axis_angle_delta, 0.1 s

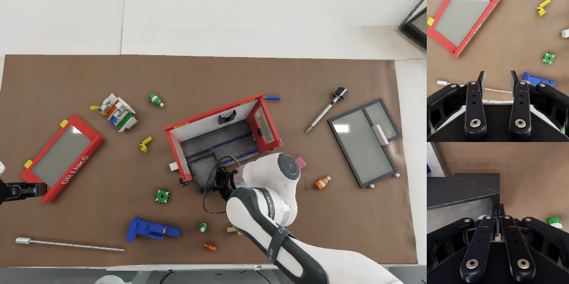R 407 -6 40, -18 48 -86, -94 -34 1, 5. L 421 417 342, 0 1 -100, 6 -100 -1, 39. Camera 451 20 890, 14 -2 -99, 0 -100 2

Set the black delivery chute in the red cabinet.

right position: 0.2 0.3 -1.1; rotation: 0.19 -0.96 -0.19 0.7; gripper: 0.0
left rotation: 0.09 1.00 0.00 0.1; gripper: 3.9
